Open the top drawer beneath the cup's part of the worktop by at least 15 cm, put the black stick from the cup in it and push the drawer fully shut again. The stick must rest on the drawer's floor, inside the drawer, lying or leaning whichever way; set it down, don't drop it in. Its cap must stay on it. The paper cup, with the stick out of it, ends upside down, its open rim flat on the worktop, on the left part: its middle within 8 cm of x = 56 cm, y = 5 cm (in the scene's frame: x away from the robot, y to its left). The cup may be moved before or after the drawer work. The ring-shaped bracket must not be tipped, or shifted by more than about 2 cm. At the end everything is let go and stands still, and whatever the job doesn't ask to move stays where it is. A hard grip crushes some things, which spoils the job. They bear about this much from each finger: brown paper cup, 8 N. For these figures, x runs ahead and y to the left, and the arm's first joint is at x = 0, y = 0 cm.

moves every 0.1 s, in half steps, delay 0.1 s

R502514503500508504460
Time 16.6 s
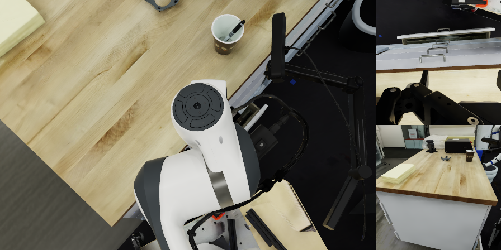C575 R517703290513599505426513434088e537631169

R504528507501516509460
R508546514502524515460
R510554517501530518460
R510556517502532520460
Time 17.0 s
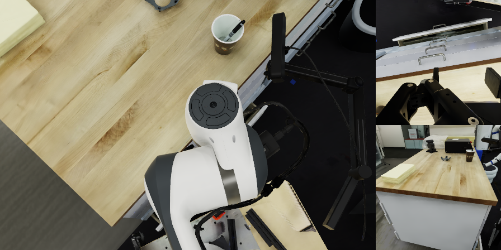C575 R518709292506600504417507445058e535630170

R508556518502532520471
R507556517502532520481
R510556517501532518491
R510556517501532518500
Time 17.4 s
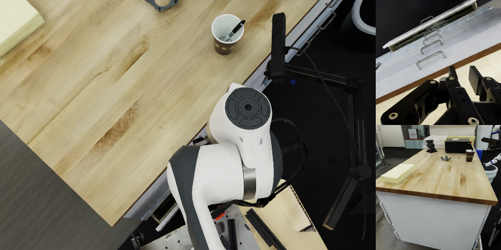C575 R520720294494600505407496464024e534628173

R508554518502532520500
R510556517502530520500
R510556517502530520500
R508556518501532518500
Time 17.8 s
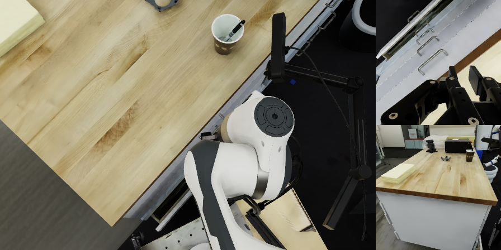C575 R522732298480598509402481490024e533624181

R508554518501532518500
R508554518501532518500
R508556518504532519500
R508556518504530519500
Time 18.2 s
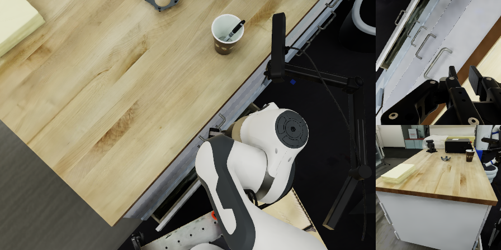C575 R524744301470594516406468514024e534620191

R506556518502530520500
R509554520502532520500
R510554522504532519500
R509552520503528517500
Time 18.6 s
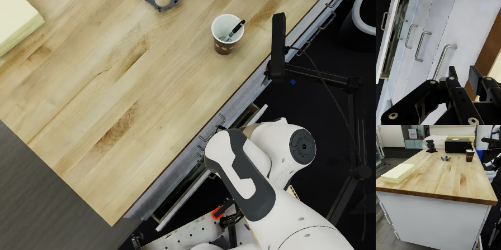C575 R526755304462589525417455535024e540619203

R507544517502522515500
R508534514502518511500
R507518508501510506500
R503514505503508505500
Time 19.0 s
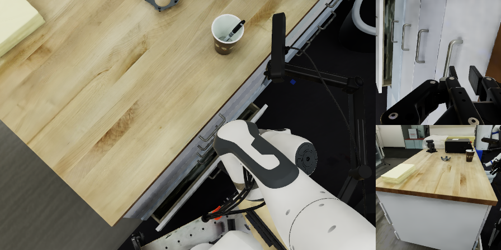C575 R528763307459585532428448546024e550622213

R504514507501510506500
R502518508501510506500
R502516508500508504500
R504514507500508504500
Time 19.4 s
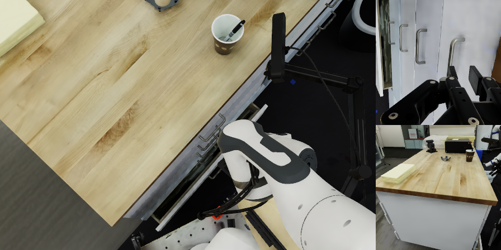C575 R528766308457583535434445551024e557625215

R503512505502508503500
R503512505502508503500
R502510503502506503500
R499506503
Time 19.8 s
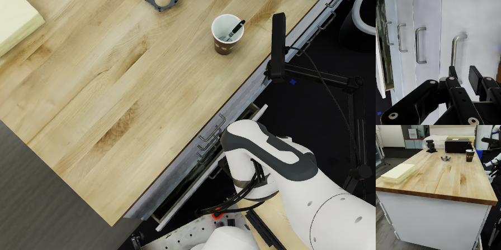C575 R529769309457582538439443554024e562628216

Re493494508
Re487492510
hold
hold
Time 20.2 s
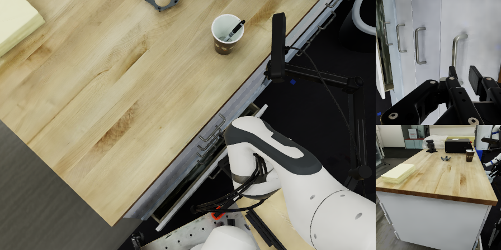C575 R529769309457581539439442554024e562629217

hold
hold
hold
hold
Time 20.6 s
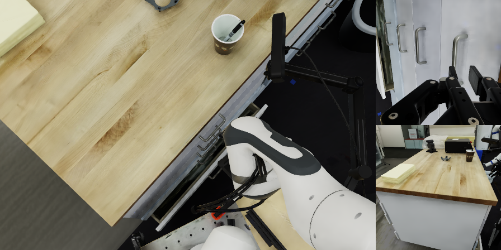C575 R529769309457582538439442554024e562629217

hold
hold
hold
hold
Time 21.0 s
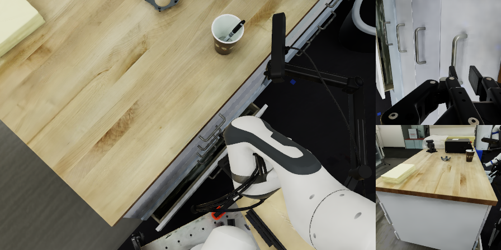C575 R529769309457582539439442554024e563629218

R494514506
R487528510
R480542517
R482542517
R486536515
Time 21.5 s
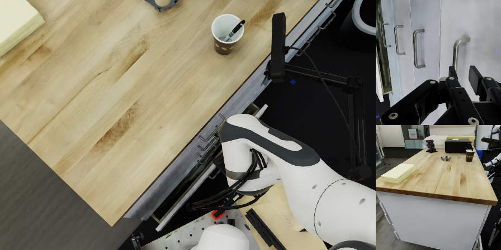C575 R525775311457582538439442554024e569635223

R496520509
R497516506
R496518505
R491520508
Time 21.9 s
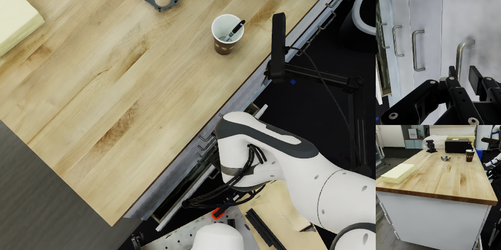C575 R523779313457582538439442554024e575641229

R493518508e513522522
R497512506
R496514505
R496514505
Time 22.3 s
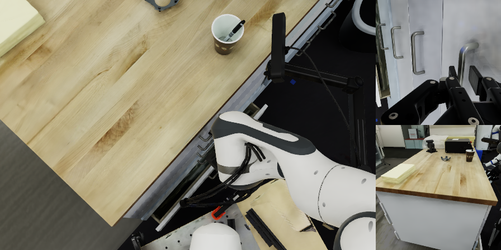C575 R522782314457582538439442554024e578646232

R497512506
R500506504
hold
hold
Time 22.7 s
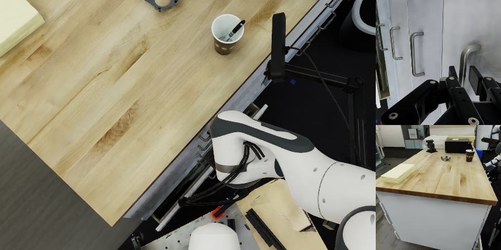C575 R521784315457582538439442554024e579649234

hold
hold
R502502499499500498476
R500500500499500498476
R500500500500500500480
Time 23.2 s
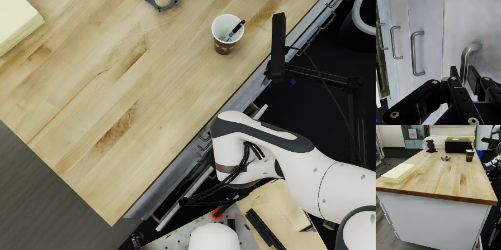C575 R521784315457582538439442554015e579648234

R501502497498500501490
R515502486500500500490
R527502475500500500490
R546502459
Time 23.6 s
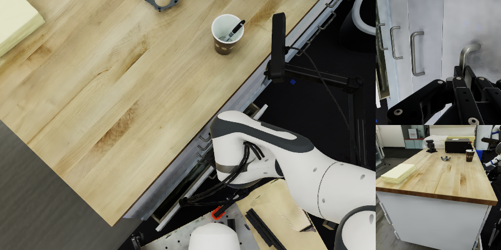C575 R522784314457582538439442554010e579647233

R554502450
R559502447496500498490
R558502448494500494490e467454466
R541502462494500494490
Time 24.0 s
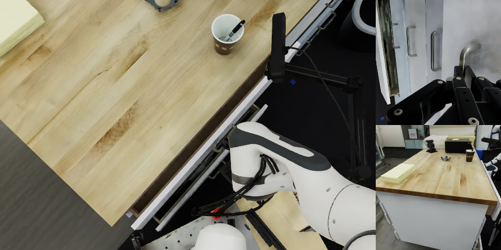C575 R532784305457582538439443555010e576642223

R539502464497500495490
R544502460497500495490
R546502459495500496490e467468487
R550502455494500494490
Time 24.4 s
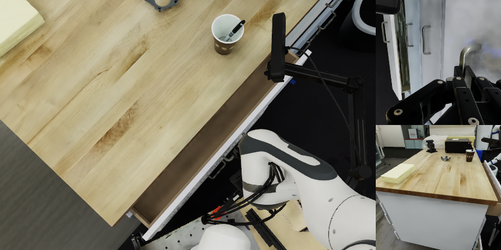C575 R540784298460584535437446556010e571636219

R542502461494500494490
R540502465497500495490
R527502475
R523502480498500497490
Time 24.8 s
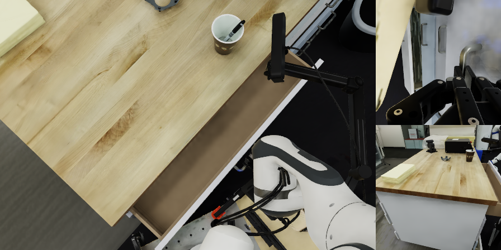C575 R548784291463587533435450558010e564630217

R519502482e483488507
R523502480
R523502480498500497490
R517502485
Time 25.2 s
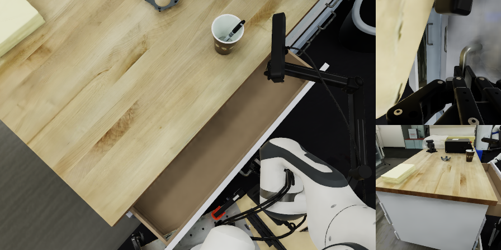C575 R551784288463587532435451558010e561628217

R514502487
R515502486498500497490
R517502485
R515504486
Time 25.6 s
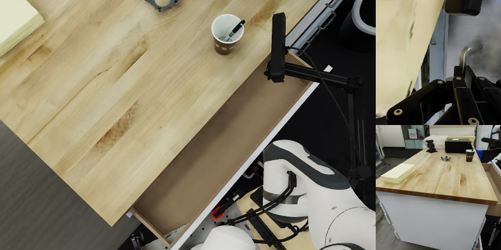C575 R554784286464588531434453559010e560627217

R509502492
R506502494e499498505
R505502497
R503502498
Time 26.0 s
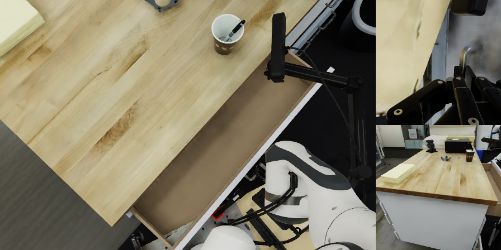C575 R555784285465588531434453559010e559627217

R502502499
R502502499
R502502499
R502502499
R502502499499500498514
R502502499499500498514
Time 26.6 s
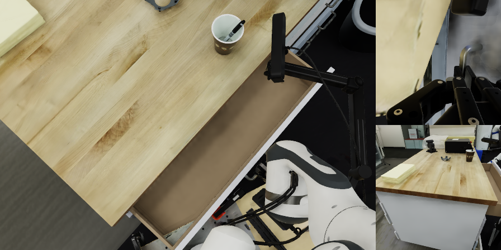C575 R555784284465588531434453559010e558626218

R502502499499500498514
hold
R508480498493500492500
R519458493486500485500
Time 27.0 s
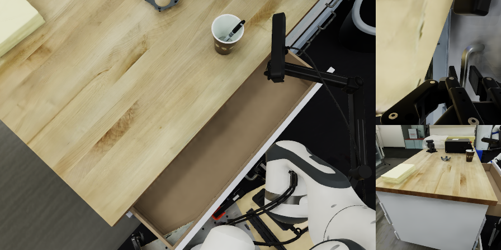C575 R556784284465589530434454559024e558626218

R522428487478500478500
R523414484474500476500
R514390501472496488500e129532625
R504366514468492497500e187562575
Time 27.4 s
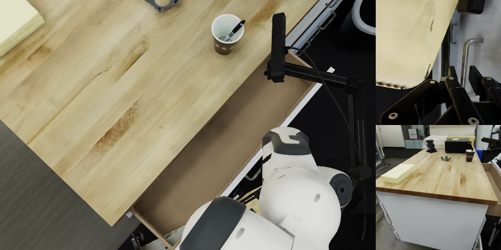C575 R561774281477596518429471564024e520618234

R487346529467492510500e273564532
R472342532467492519500e366548508
R465368543478500513500e428530491
R472400551489508502500
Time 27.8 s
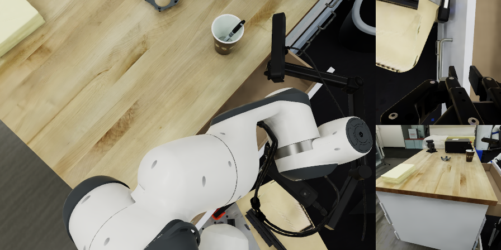C575 R557747287471596498427479565024e480627241

R467428563496510489500
R460428574497512483500
R462428582503514482500
R465430576503516482500
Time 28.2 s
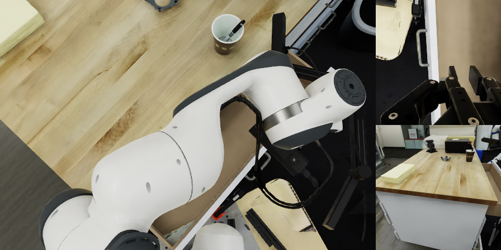C575 R551730302479598498431487571024e469632238

R468434581503516482500
R465440587503514482500
R474458578503512485500
R483470566502512487500
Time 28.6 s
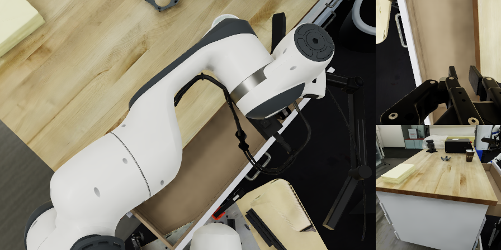C575 R544717319493600503437493578024e461638236

R487476561503512489500
R492484542502506492500
R490490543502506492500
R492490553501510490500
